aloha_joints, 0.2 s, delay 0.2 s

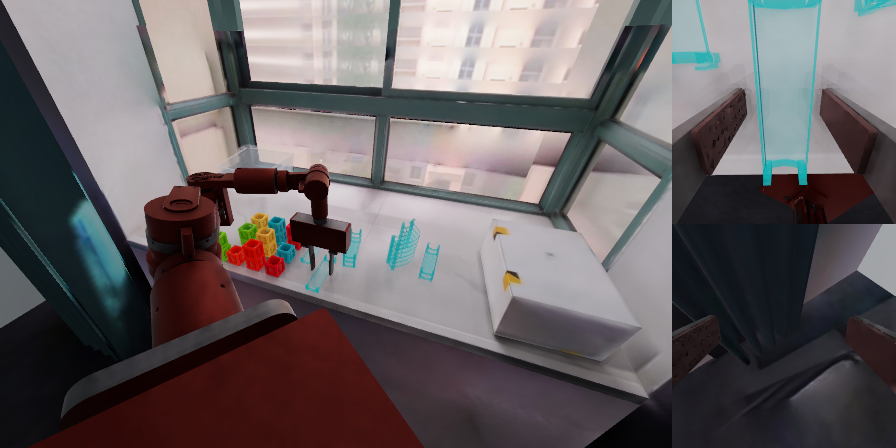R joints 113 -77 -85 -78 17 53 -9, 613 -404 -99, 76 1 -65, 1 -100 0, 94. L joints 11 13 -10 -108 -87 89 -69, 360 589 27, 1 0 -100, 61 -79 0, 52. Torso joints 480. Base. Head 58 33. Camera 78 45 589, 43 71 -55, 86 -52 0
[0.193, 0.226, -0.171, -1.888, -1.517, 1.560, -1.198, 0.56, 1.964, -1.350, -1.491, -1.367, 0.301, 0.925, -0.165, 1.00, 0.480, 0.000, 0.000, 0.000, 1.019, 0.573]

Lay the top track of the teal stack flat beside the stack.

[0.137, 0.227, -0.204, -1.889, -1.555, 1.640, -1.201, 0.55, 1.964, -1.350, -1.491, -1.367, 0.301, 0.925, -0.165, 1.00, 0.480, 0.000, 0.000, 0.000, 1.017, 0.573]
